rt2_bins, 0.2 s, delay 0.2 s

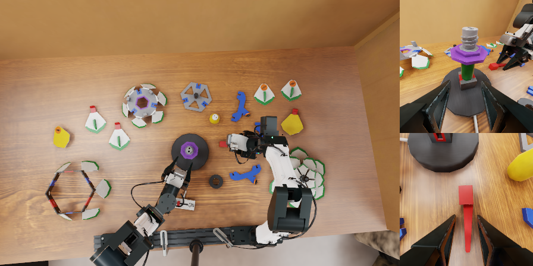R 353 -182 19, 9 58 -81, 98 -18 -1, 36. L 290 21 79, 86 -42 -28, -43 -90 2, 53. Camera 271 -28 1115, 12 -2 -99, -4 -100 1

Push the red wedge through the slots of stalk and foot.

0 128 128 128 128 128 128 161 128 128 128 128 128 128 116
